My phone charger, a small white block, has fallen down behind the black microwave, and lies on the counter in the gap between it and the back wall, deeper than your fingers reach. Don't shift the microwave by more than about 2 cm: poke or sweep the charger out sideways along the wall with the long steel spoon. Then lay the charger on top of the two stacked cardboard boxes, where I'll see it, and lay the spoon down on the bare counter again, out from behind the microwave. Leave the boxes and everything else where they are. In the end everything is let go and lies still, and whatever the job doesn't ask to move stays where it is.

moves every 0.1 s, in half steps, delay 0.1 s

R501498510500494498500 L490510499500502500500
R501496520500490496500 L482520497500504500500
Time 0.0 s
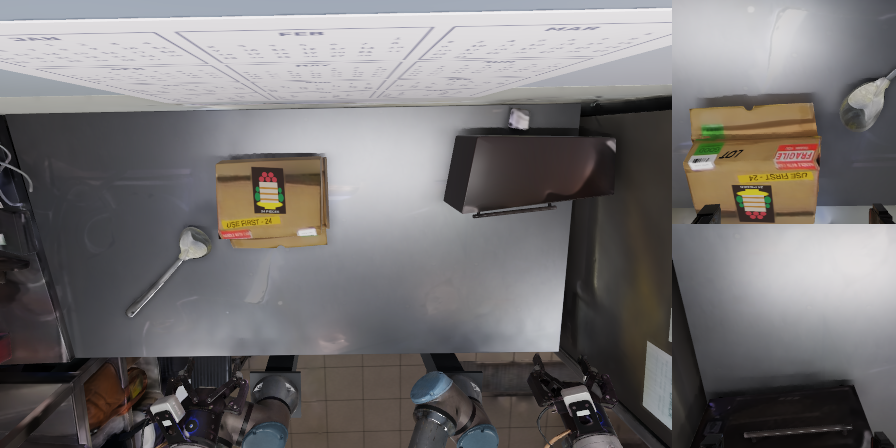C602 R616700145502588547400502501087 L440695144501586551400501501087

R503492548501474488500 L454548493500510500500
R506488574501460482500 L433572488500516500500
R510482609500436472500 L407598484500522500500
R512478635500418464500 L391616482502528500500
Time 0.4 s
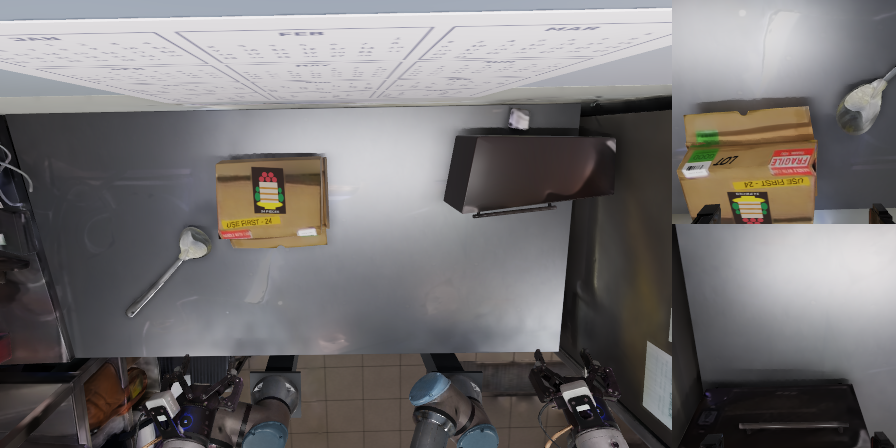C602 R617699150501588548401506492087 L435700143503586551400501505087

R513474655500400458500 L379628481502530500500
R514474665501388452500 L371634478502532500500
R512474667501382450500 L369636476502532500500
R512476665501378448500 L367638476502532500500
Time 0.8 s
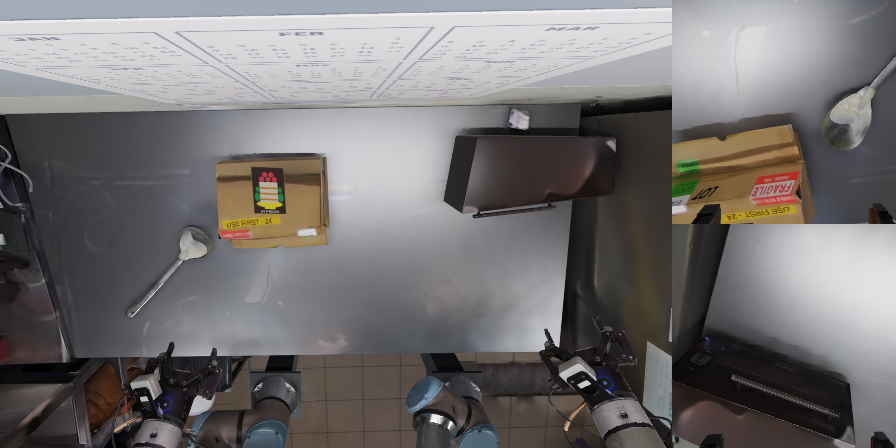C602 R618696167498588547413522455087 L422714141509586550401500517087

R513476659501376448500 L367638476502532498500
R513476655501376446500 L365638476502532498500
R513478651501376446500 L365638474502532498500
R511478649501376446500 L365640474502532500500
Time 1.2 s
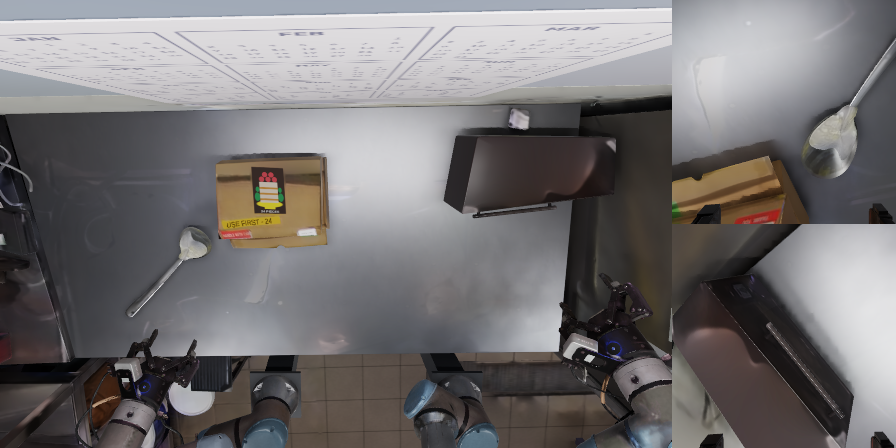C602 R620693186493589545453537420087 L406731139516586549405501530087

R511478651499374446500 L365640474502532500500
R511478651499374446500 L367640474502532500500
R513478655499374446500 L367640474502532500500
R513478657499374448500 L365638476502532500500
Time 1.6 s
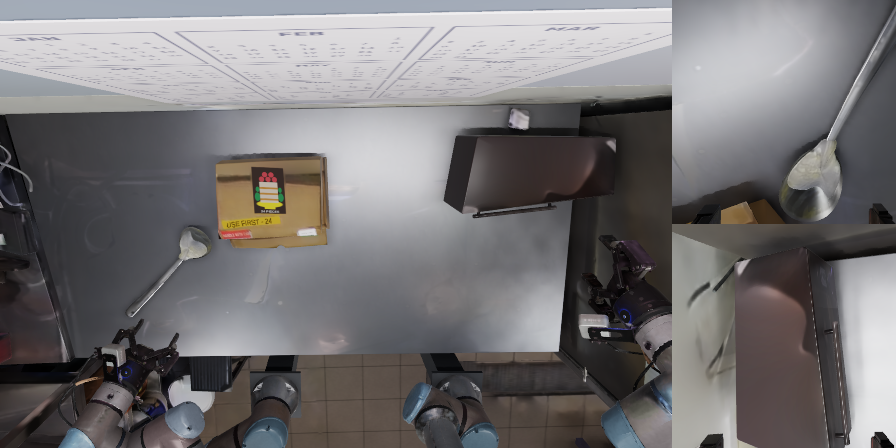C602 R621690204491591541508542409087 L390748136522586546410501543087

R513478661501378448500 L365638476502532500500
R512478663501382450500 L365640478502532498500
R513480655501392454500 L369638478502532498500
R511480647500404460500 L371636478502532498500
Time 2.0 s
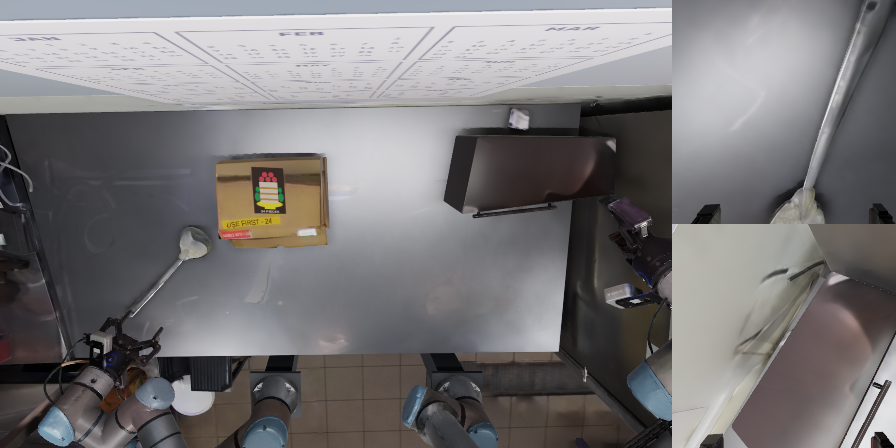C602 R623687223491593536559534427087 L374764133528586543416500554087

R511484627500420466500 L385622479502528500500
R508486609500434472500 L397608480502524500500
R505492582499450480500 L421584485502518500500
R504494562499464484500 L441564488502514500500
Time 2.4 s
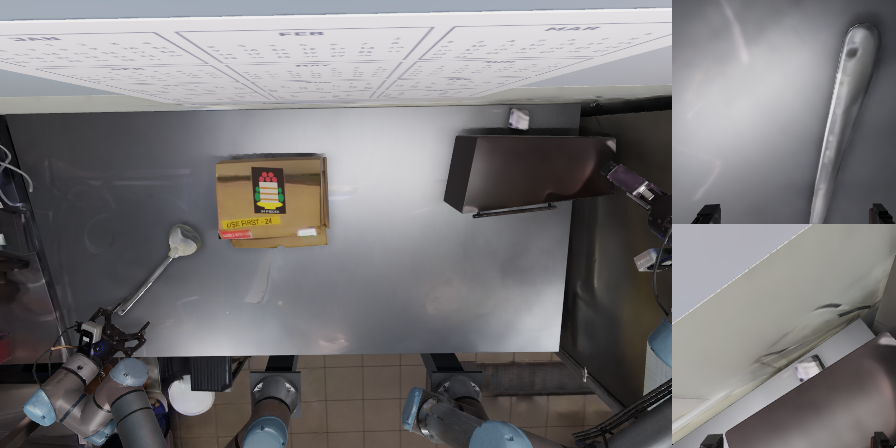C602 R625684239493594534585523453087 L359779131534585540423500564087

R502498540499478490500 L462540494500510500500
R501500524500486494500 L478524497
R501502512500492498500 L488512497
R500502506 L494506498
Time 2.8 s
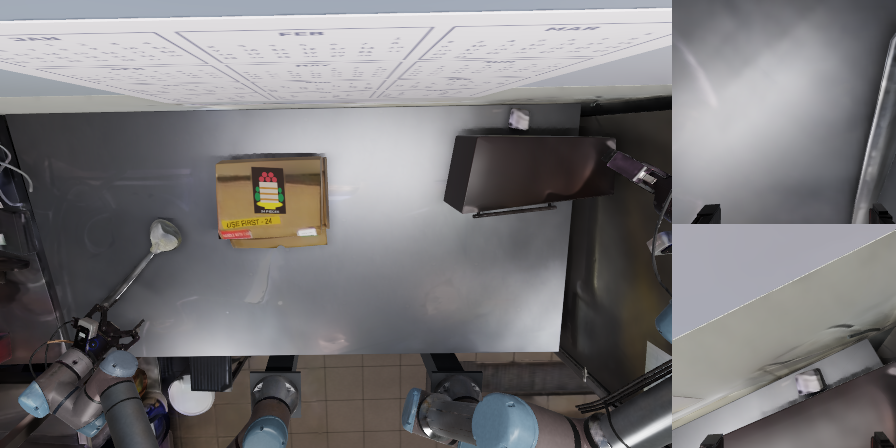C602 R625683245494594533591519463087 L354785130536585539426500568087

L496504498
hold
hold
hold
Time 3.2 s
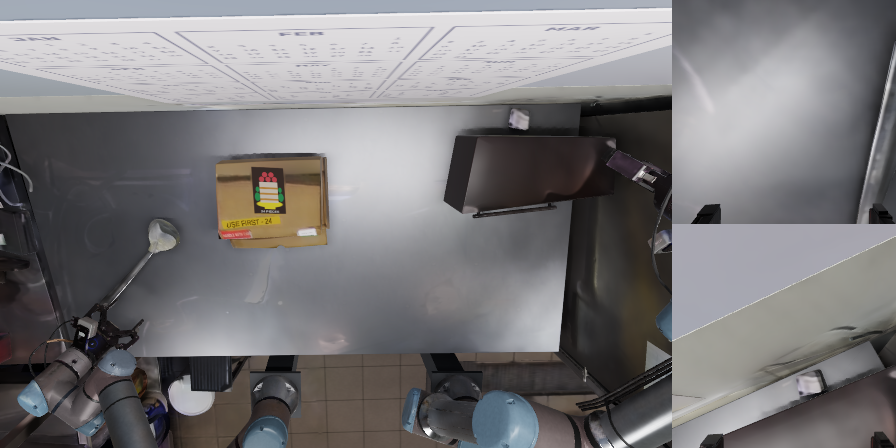C602 R625684245493594533592519465087 L353786129536585538427500568087

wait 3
L488500503
L476502507
L439504514
L409508521
L392510524
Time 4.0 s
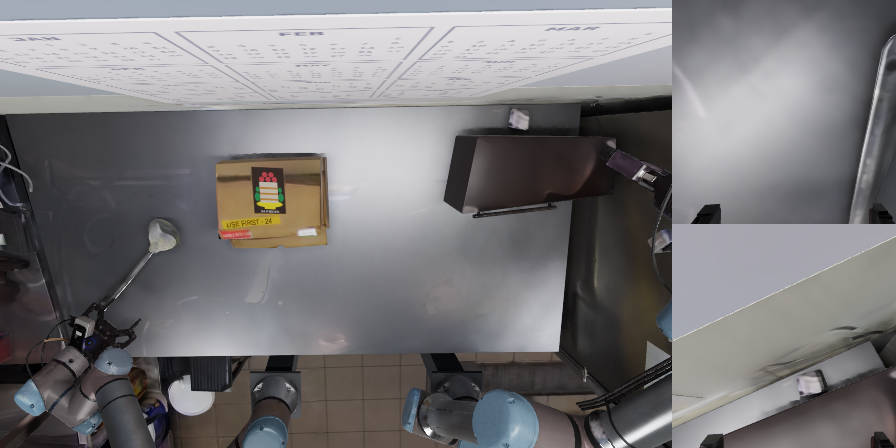C602 R625684245493594533592519465087 L350786130536585538427500568087

L386512525
L405510520
L425508516
L451506509
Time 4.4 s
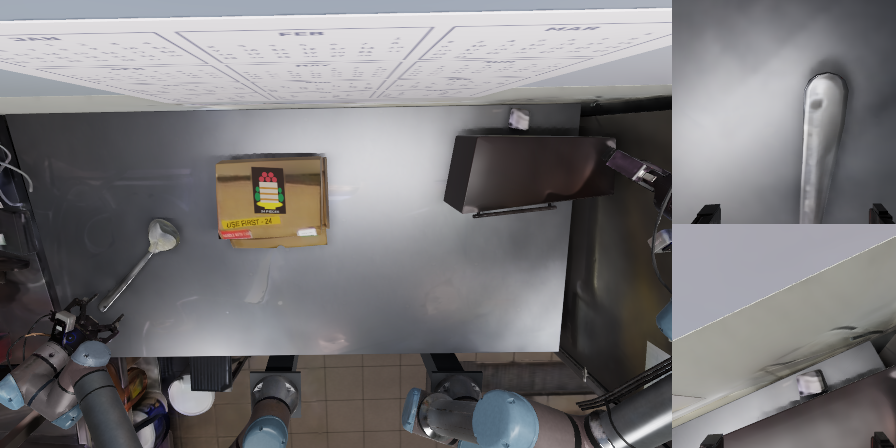C602 R625684245493594533592519465087 L338787133536585538427500568087

L470504506
L484502503
L492502502
L496502500
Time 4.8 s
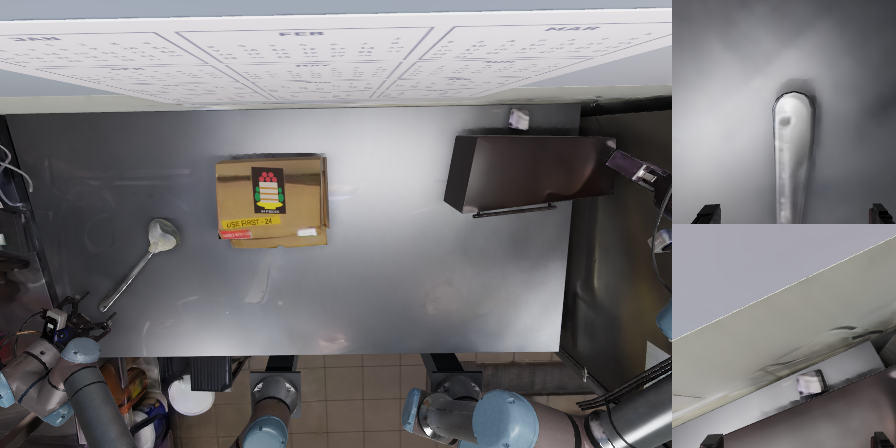C602 R625684245493594533592519465087 L333787134536585538427500568087

hold
hold
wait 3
L498512496500500500482
L496524494500500500482
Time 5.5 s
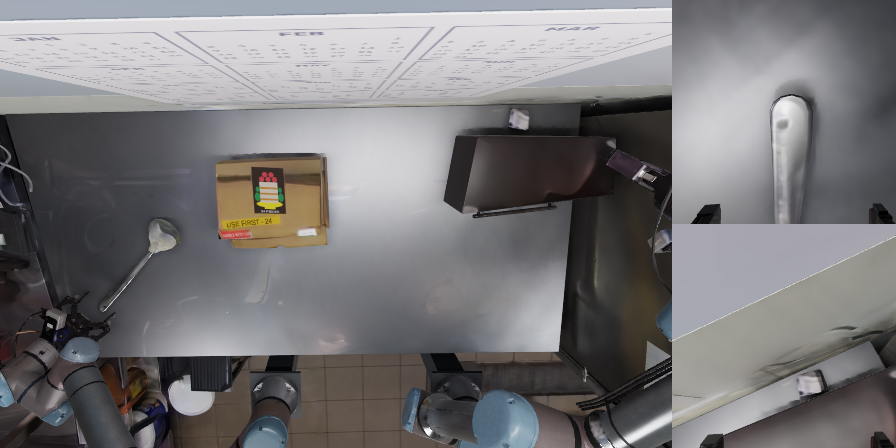C602 R625684245493594533592519465087 L332788134536585538427500568087

L497538490500498500465
L495550488500498500465
L497550490500498500477
L498546492500500500483
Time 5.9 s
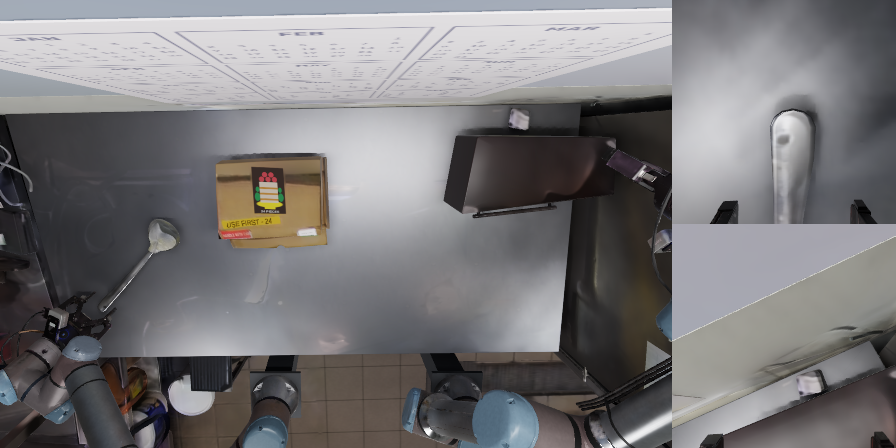C602 R625684245493594533592519465087 L332791133536585538426500568063

L498540494500500500495
L500534496
L500524498500500500460
L500514498500500500460
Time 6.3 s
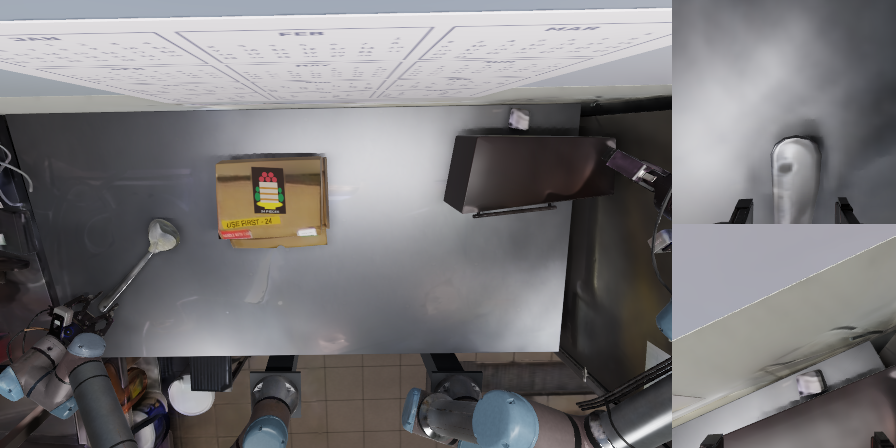C602 R625684245493594533592519465087 L332796132536585539426500568052

L500508500500500500460
hold
L502502500500500500461
L502502500500500500472
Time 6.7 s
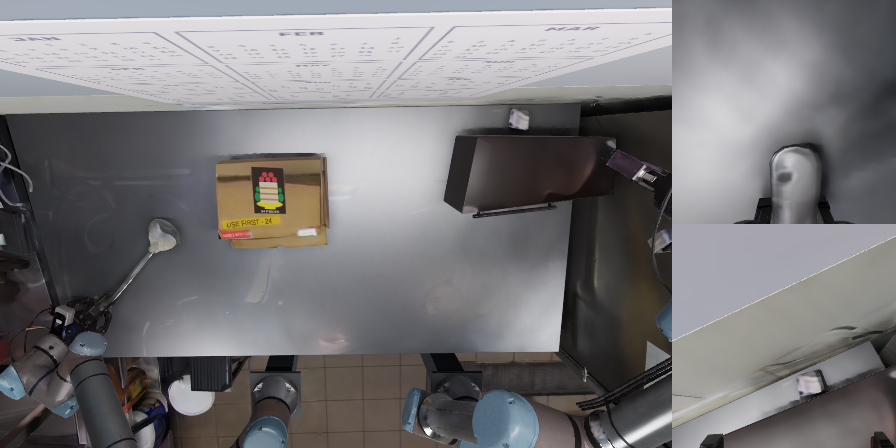C602 R625684245493594533592519465087 L332797132536585539426500568028

L502502500500500500472
L502490500498500502472
L502478498494500504490
L502444500485500513490
L504410502479500521490
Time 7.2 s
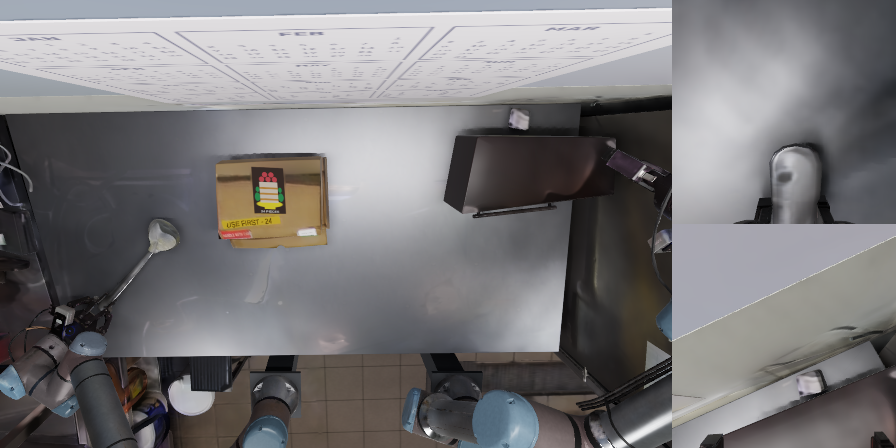C602 R625684245493594533592519465087 L332797132535586538426500568028

L509364511466500532490
L515328515455500541490
L526298528447500551490
L534278538441500557490
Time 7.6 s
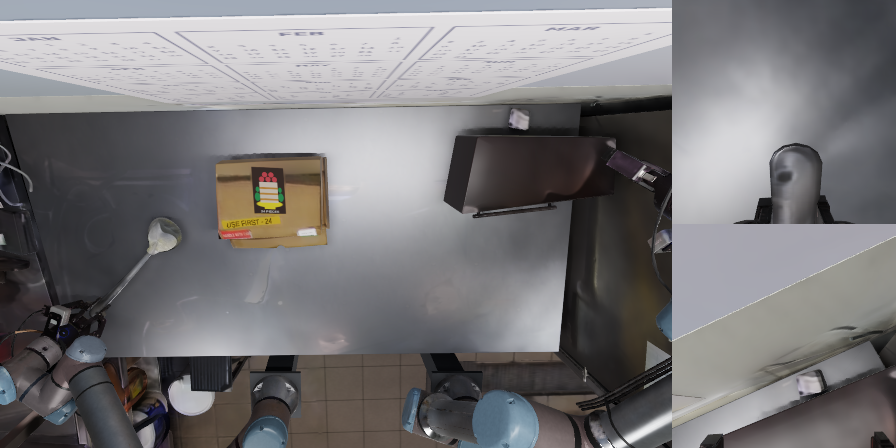C602 R625684245493594533592519465087 L333784133525593526427501568028

L547270553436500562490
L560268564434500564490
L573276582434502568490
L583282595434506568490
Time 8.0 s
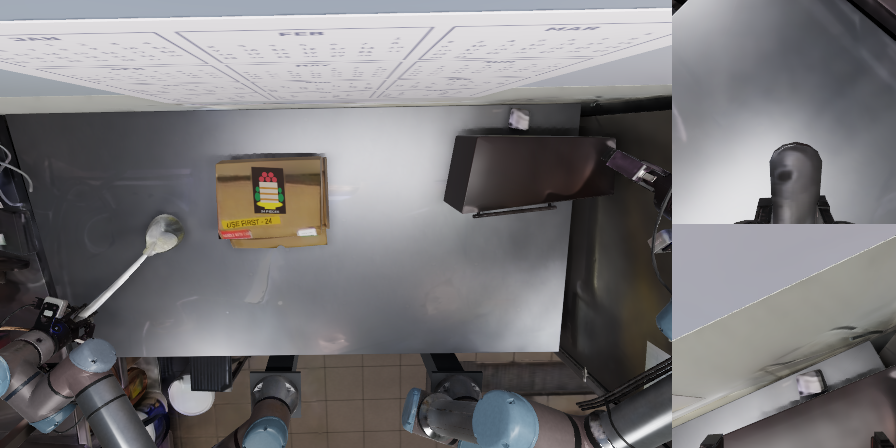C602 R625684245493594533592519465087 L338758139502600499427502568028

L589294615436514570490
L595304630438522570490
L588308639446538567490
L580314645454554563490
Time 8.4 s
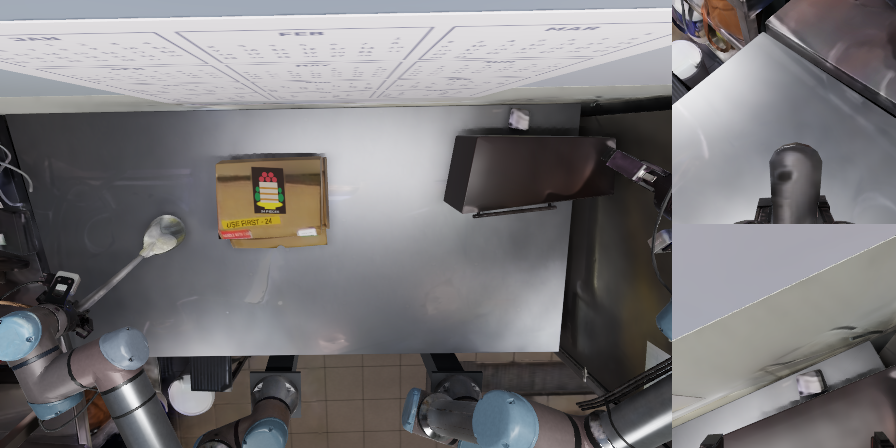C602 R625684245493594533592519465087 L348734152474592473429501571028

L560310644469578554490
L542306641479600545490
L546302637486616535490
L556294632492626530490
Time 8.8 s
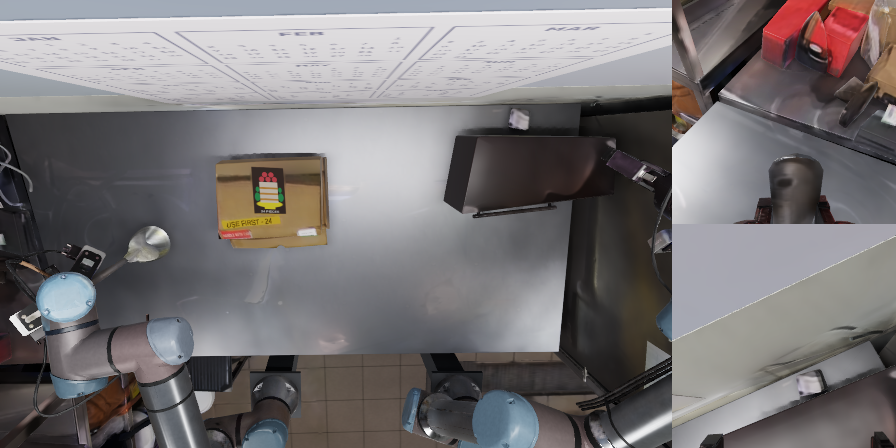C602 R625684245493594533592519465087 L355712169445578472453499588028

L587300621496626528490
L614310613500624526490
L642322605505620524490
L661332598507614522490
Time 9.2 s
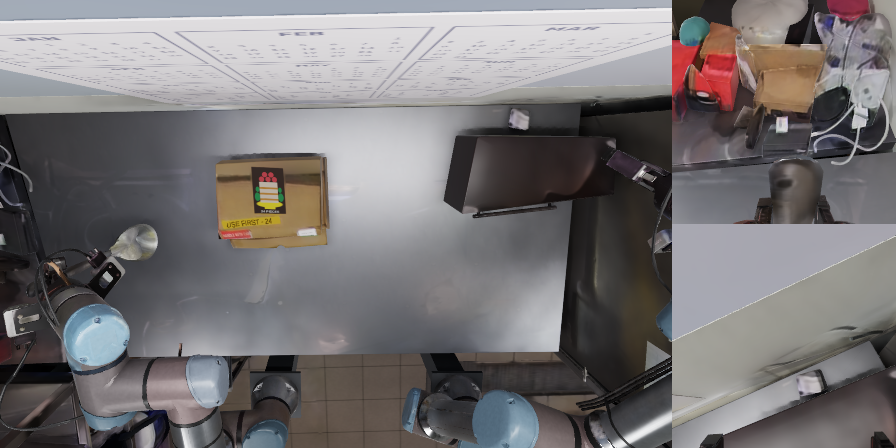C602 R625684245493594533592519465087 L364689185430571504504499600028

L681352595511608519490
L695368594513604517490
L709392594515596511490
L719412595518590505490
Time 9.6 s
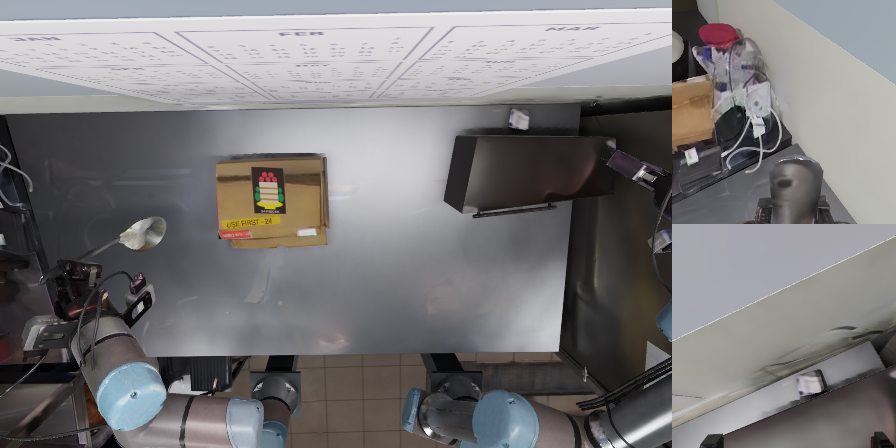C602 R625684245493594533592519465087 L385672197434565538549498587028

L727436594520582501490
L731454592522576495490
L735468590525572491490
L737476590525570489490
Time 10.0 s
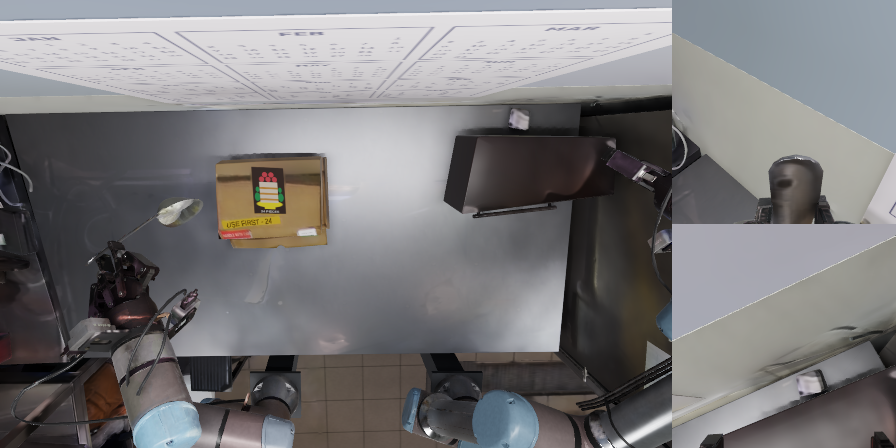C602 R625684245493594533592519465087 L411664209452560563576493565028

L739480588525568489490
L739484590523568487490
L739498590523566487490
L739510590523564485490
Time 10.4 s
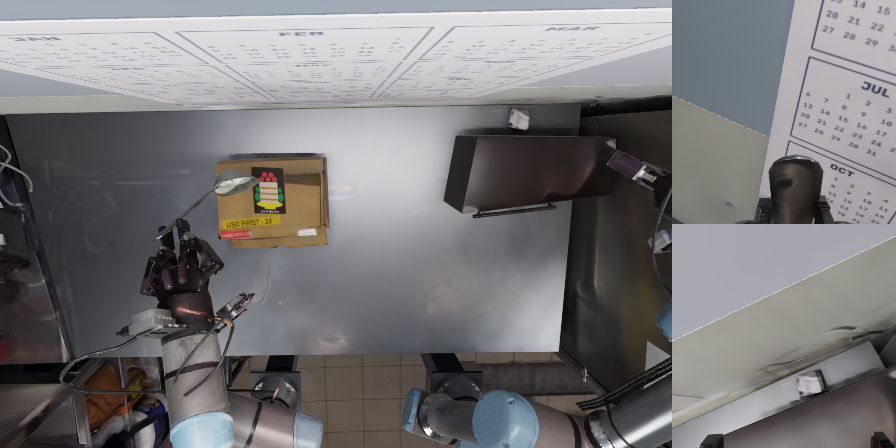C602 R625684245493594533592519465087 L439661220475555580590483540028

L733534588525558481490
L727558588525552479490
L715588583525544475490
L704612580526538471490
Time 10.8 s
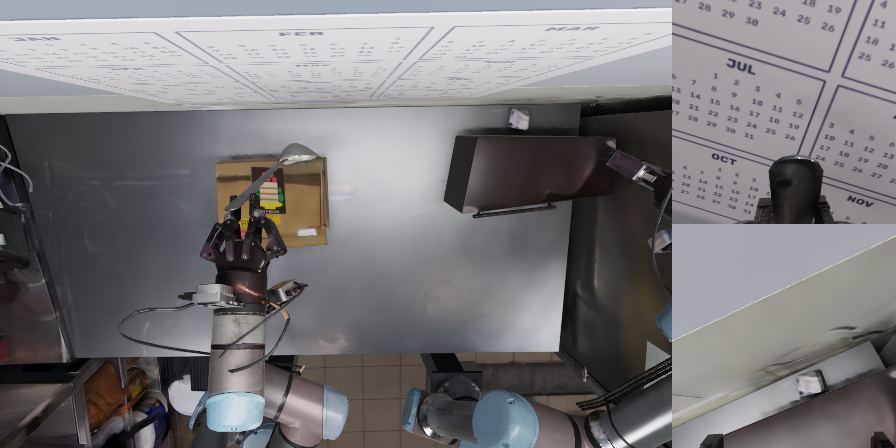C602 R625684245493594533592519465087 L467665232500547588595474514028

R500498496500496500500 L694630578524532469490
R498496492498490500500 L688640577520526469490
R499494486498480500500 L678640579516522471490
R497490482498474500500 L672634580510518475490
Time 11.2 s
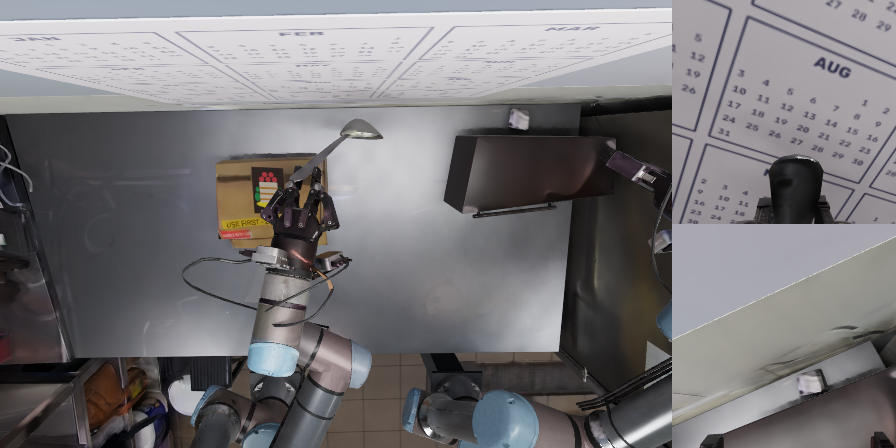C602 R625683245493594532592519466087 L491679242517538591593462498028

R499494484498474500500 L662624580505514478490
R499496486498476500500 L653610581501510482490
R499498490500482500500 L634592574499506486490
R500500494500488500500 L616576565497504490490
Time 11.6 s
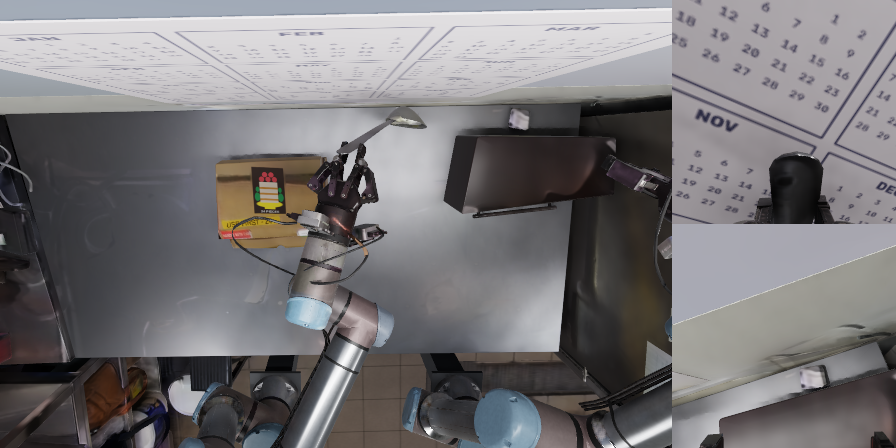C602 R624682243490595531595518476087 L510695252526533591588454491028

R500502496500494500500 L589556551496502492490
L566540538496502494490
L543524525
L527512514
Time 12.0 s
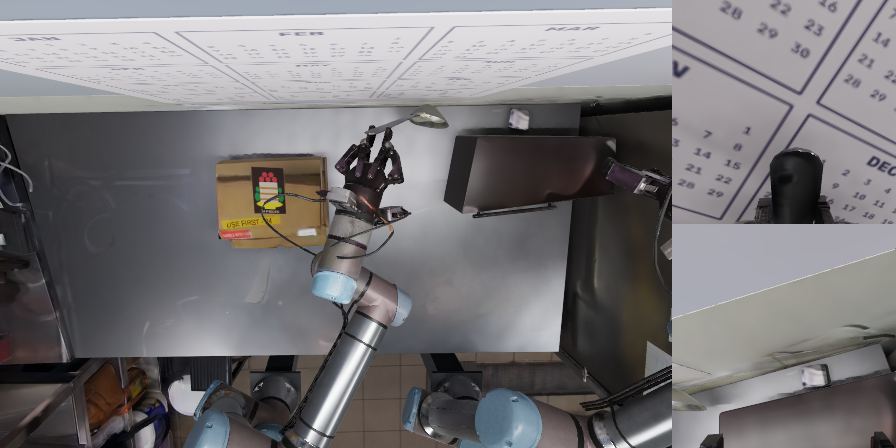C602 R624682242489595530596518479087 L522703258528534590587451491028

L516504507
L510500503
L506498500
L504498500
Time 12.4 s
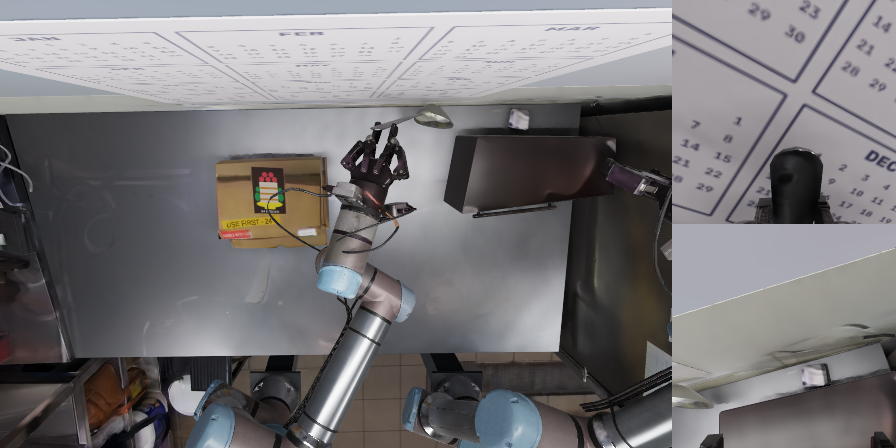C602 R624682242488595530596518480087 L524705260529534590586450491028

hold
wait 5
L512502499
L524504497
L556508493
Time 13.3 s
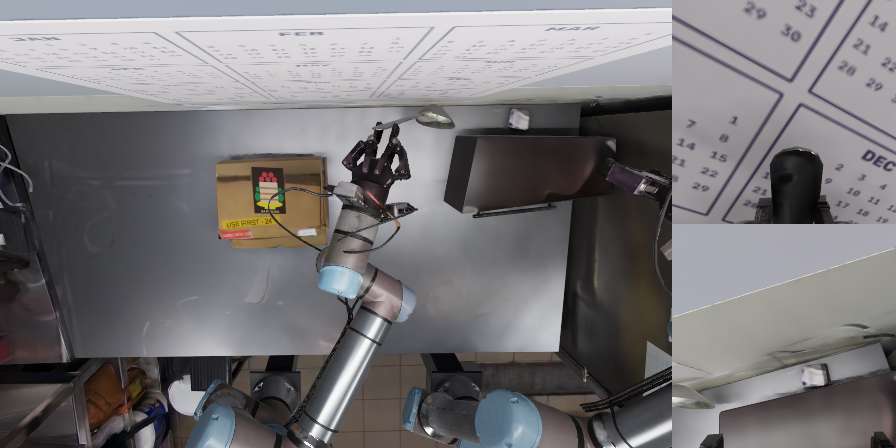C602 R624682242488595530596518480087 L525704260529534589586450491028

L583512493
L613516493
L635518494
L650518497
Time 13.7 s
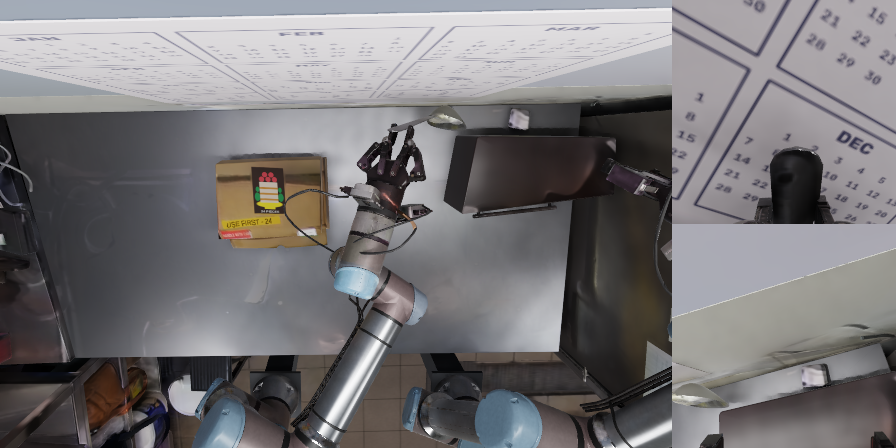C602 R624682242489595531596518480087 L534706259529534589586450491028

L660520499
L664520502
L668520504
L668520504
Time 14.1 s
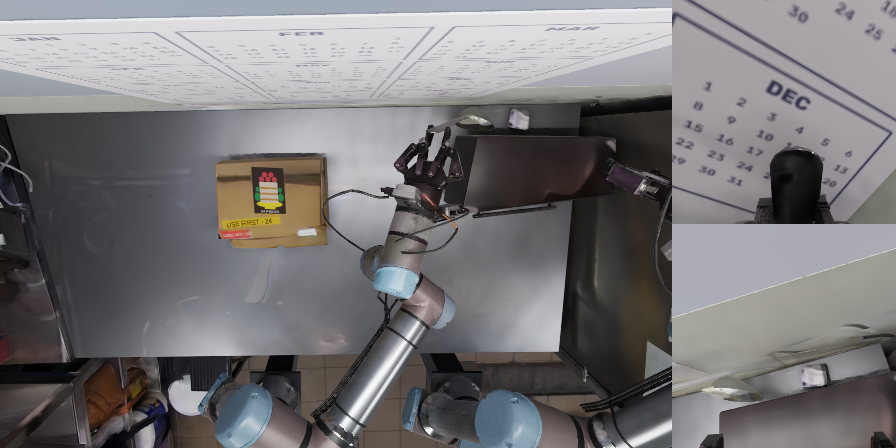C602 R624682242489595531596518480087 L553708259529534589586450491028

L670520504
L670520504
L670520504
L668520504
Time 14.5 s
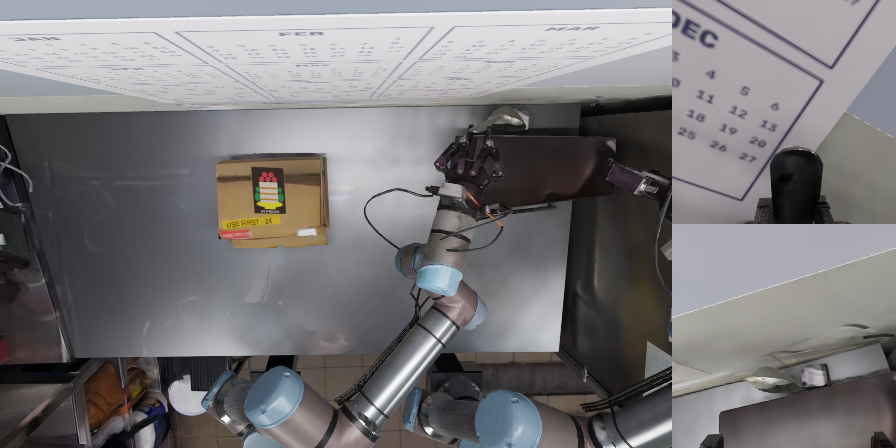C602 R624682242488595530596518480087 L573710259529534589586450491028

L664522504
L648524505
L634526504
L618532503
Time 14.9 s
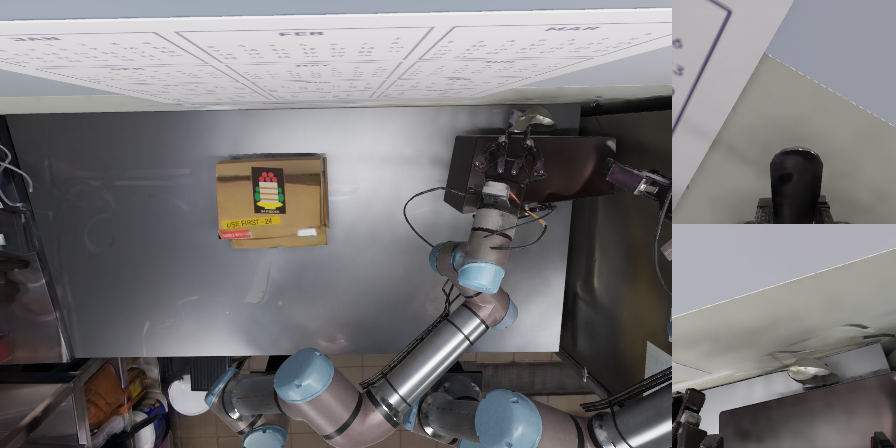C602 R624682242488595530596518480087 L593712260529534589586450491028

L608536502
L590542501
L574546502
L556550501
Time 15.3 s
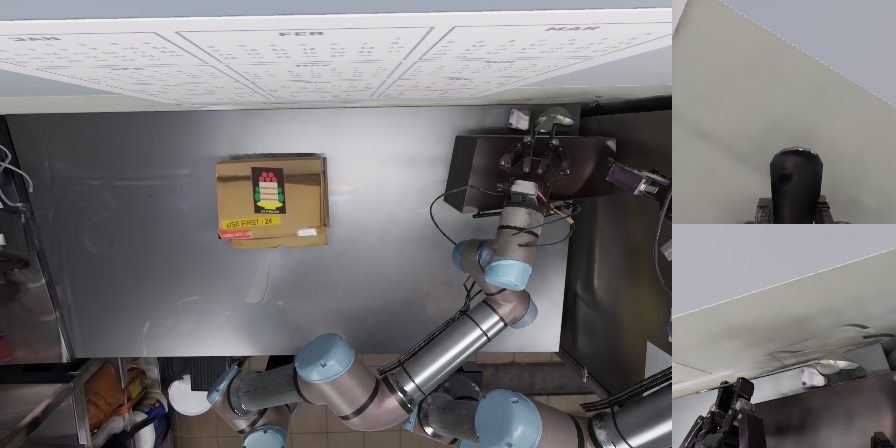C602 R624682242488595530596518480087 L606716260529534589586450491028

L542552502
L512544501
L488534501
L466520500
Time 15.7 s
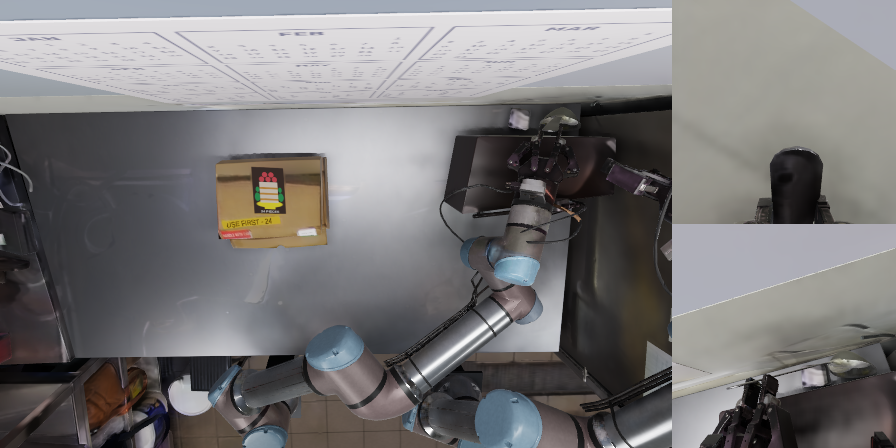C602 R624682242488595530596518480087 L611722260529534589586450491028

L450514501
L438498500
L432492500
L418494499
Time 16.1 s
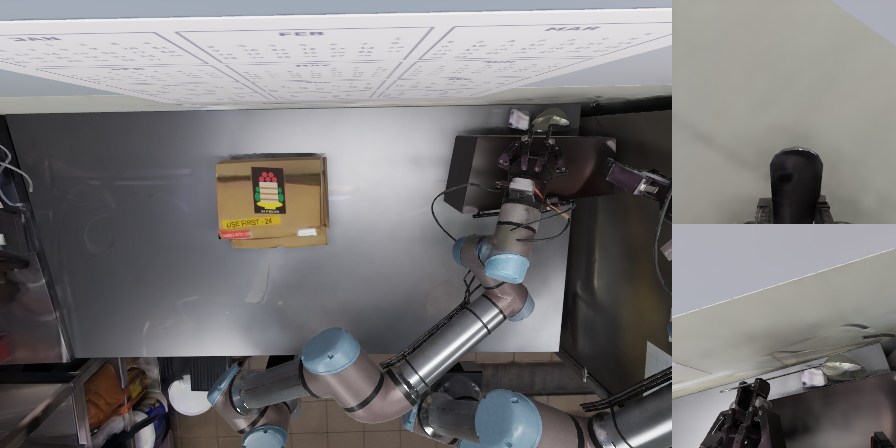C602 R624682242488595530596518480087 L607725260529534589586450491028

L404492498
L390492498
L382492495
L378492495
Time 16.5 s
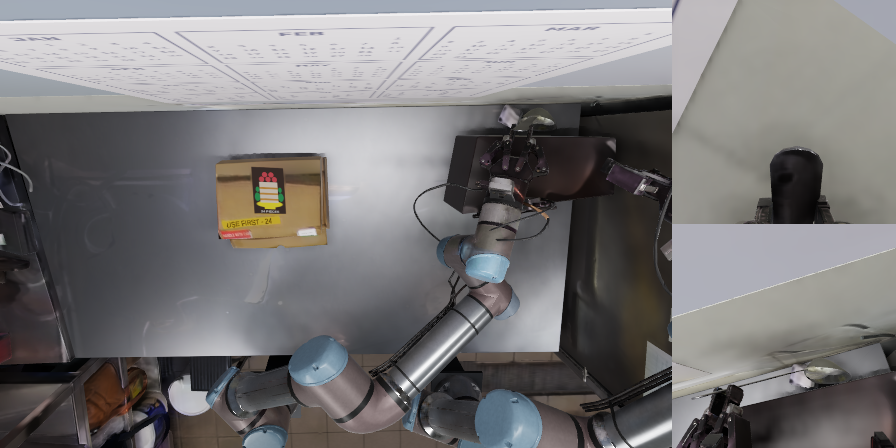C602 R624682242488595530596518480087 L596725260529534589586450491028

L376492495
L374492495
L374492495
L372492494
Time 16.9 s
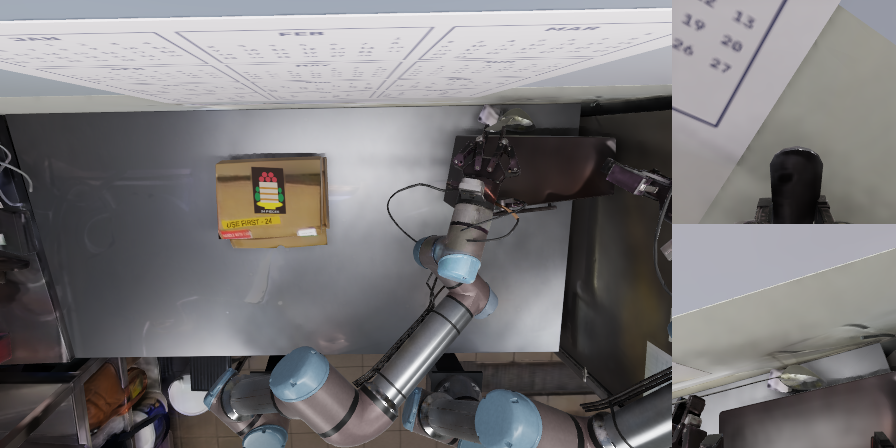C602 R624682242488595530596518480087 L582725260529534589586450491028

L372492494
L372494496
L372494496
L374494497
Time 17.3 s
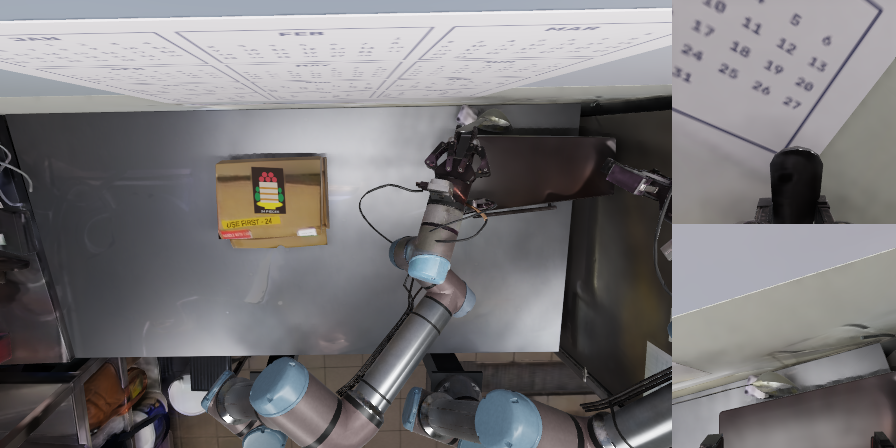C602 R624682242488595530596518480087 L567725259529534589586450491028

L374494495
L374492495
L374492495
L374494495
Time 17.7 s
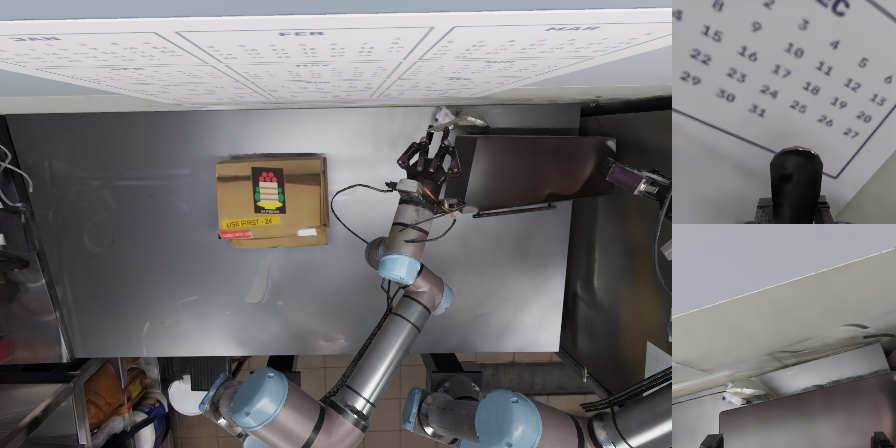C602 R624682242488595530596518480087 L552725259529534589586450491028

L374494495
L374494495
L374494495
L378494495
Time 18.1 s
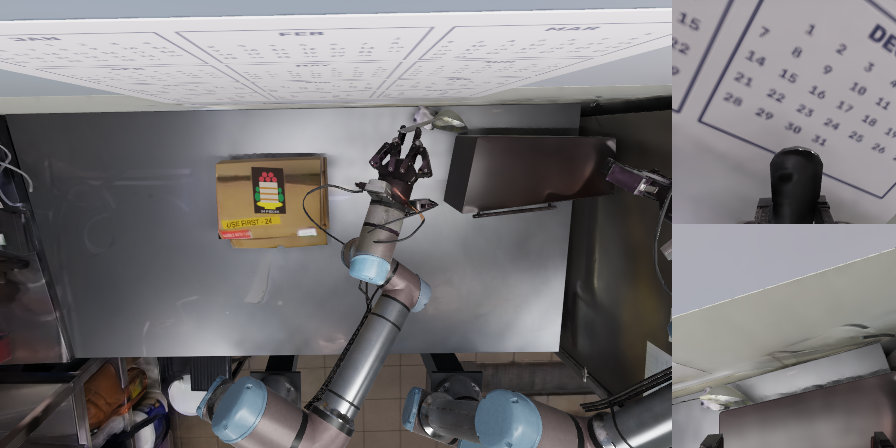C602 R624682242488595530596518480087 L538725259529534589586450491028

L382494495
L402494496
L420494495
L446494497
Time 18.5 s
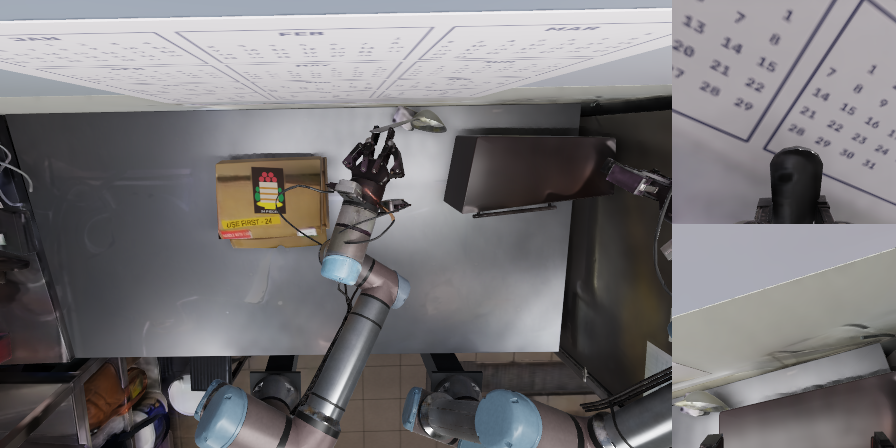C602 R624682242488595530596518480087 L524725258529534589586450491028

L466494496
L482494497
L490494497
L494494500
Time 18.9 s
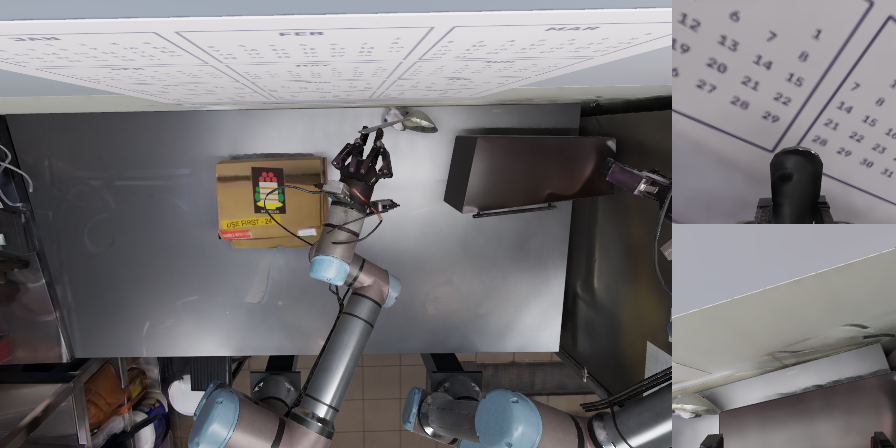C602 R624682242488595530596518480087 L519725258529534589586450491028

L496494500
L496494500
L498494500
hold
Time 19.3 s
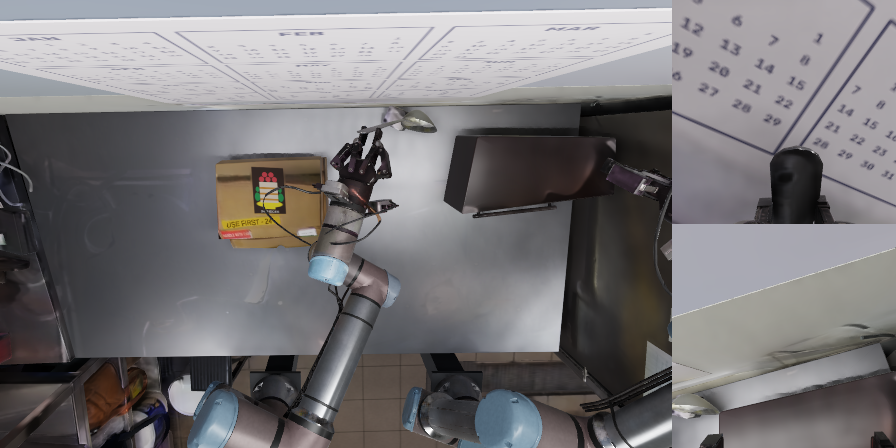C602 R624682242488595530596518480087 L519725258529534589586450491028

hold
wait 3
L502490496
L502476494
L507446478500500502490
